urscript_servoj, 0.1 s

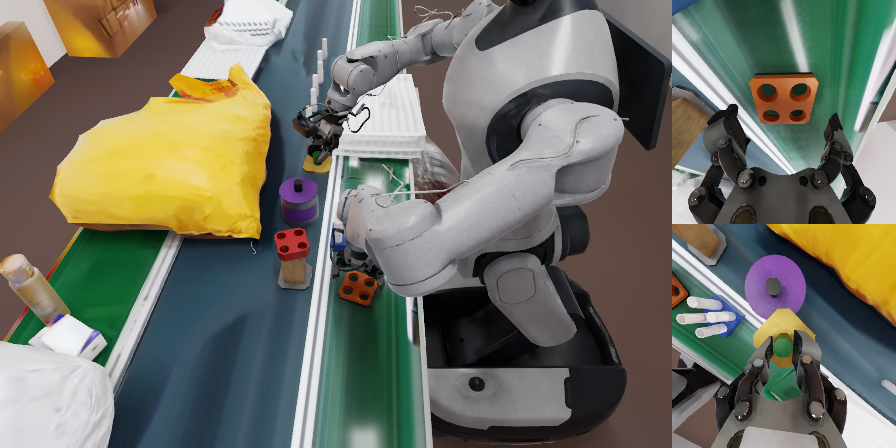R joints -55 -27 49 -120 -28 9 64, 404 -212 176, 39 29 -87, 59 -81 0, 26. L joints 3 -61 30 -103 39 -24 -53, 292 120 43, 0 0 -100, -93 38 0, 106. Camera 357 755 919, 0 -69 -73, -100 1 0
servoj([-0.9532, -0.4734, 0.8555, -2.0867, -0.4947, 0.1595, 1.1230]) # right
rq_move(200) # right
servoj([0.0610, -1.0615, 0.5234, -1.8062, 0.6868, -0.4234, -0.9321]) # left
rq_move(30) # left

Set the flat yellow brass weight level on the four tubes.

servoj([-0.9366, -0.5952, 0.7599, -2.1905, -0.6169, 0.3018, 1.1998]) # right
rq_move(255) # right
